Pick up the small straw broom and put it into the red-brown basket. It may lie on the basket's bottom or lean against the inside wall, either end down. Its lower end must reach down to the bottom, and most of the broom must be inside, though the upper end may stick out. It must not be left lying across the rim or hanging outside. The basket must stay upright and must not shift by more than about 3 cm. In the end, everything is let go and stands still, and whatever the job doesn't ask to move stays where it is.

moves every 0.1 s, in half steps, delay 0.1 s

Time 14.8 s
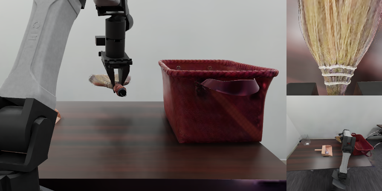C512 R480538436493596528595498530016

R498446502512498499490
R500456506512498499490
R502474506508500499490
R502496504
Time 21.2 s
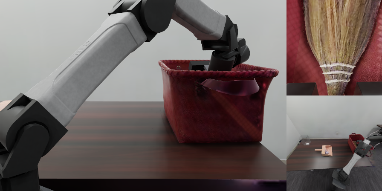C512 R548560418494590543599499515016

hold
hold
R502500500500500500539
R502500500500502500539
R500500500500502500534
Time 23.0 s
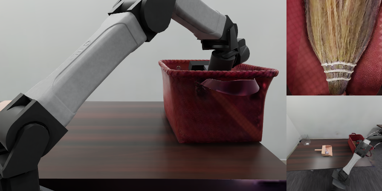C512 R547559417493591541599501515054

R487344511515500485521
R485336509515502485521
R480336505515502487510
R472334500513502487500
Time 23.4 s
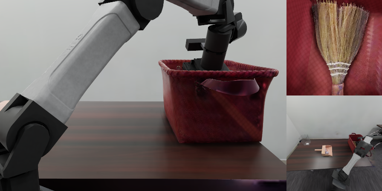C512 R546542419497589545599496514075

R466326494513502487500
R470358494511502489500
R469364490511504489500
R465374484509504491500
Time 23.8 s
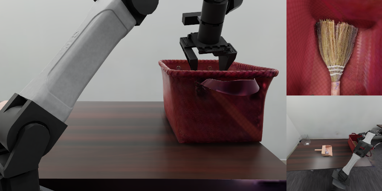C512 R544525420502587550599491513074

R469398484508504493500
R475418488505502492500
R479442487504500494500
R485450489504500494500
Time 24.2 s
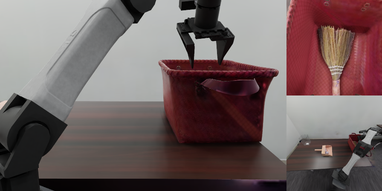C512 R542517420503585552599489511074

R489450491504502494500
R491448493505502492500
R494452494505500492500
R494468494504500494500
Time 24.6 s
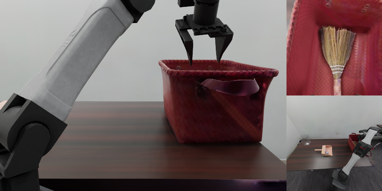C512 R541514419504585552599489511074

R498482496
R500494498
R502504500
R502506500
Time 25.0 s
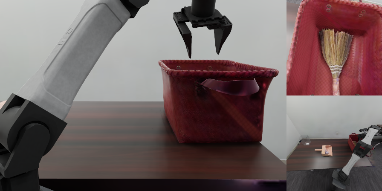C512 R540510419506584554598486511074

R502506502
R502508502
R502506502
R502508502
R502506502
R502506502
R502506502
R502506502
R502506502
R502506502
R502506502
R502506502
R502506502
R502506502
R502504502
R502506502
R500504502
R500506502
R502504502
R500504502
R502504502
R502504502
hold
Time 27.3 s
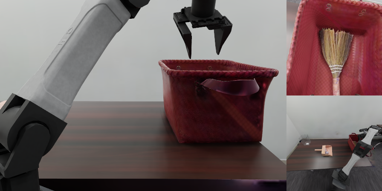C512 R540510418506584553598487511074

done
